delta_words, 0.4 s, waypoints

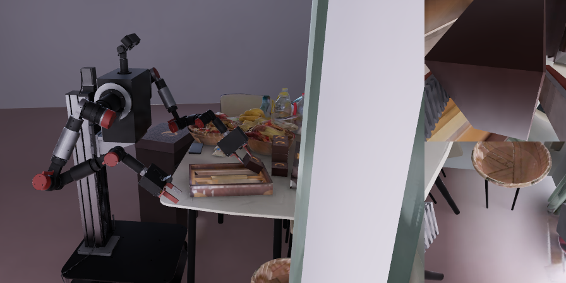R -145 745 1397, 78 62 -8, -8 -3 -100, 70. L 177 764 1838, 63 73 -27, 72 -68 -15, 53. Camera 870, 0 34 94, 100 0 0

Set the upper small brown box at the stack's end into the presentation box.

L down 8 near 1 tipaway 0 close 4
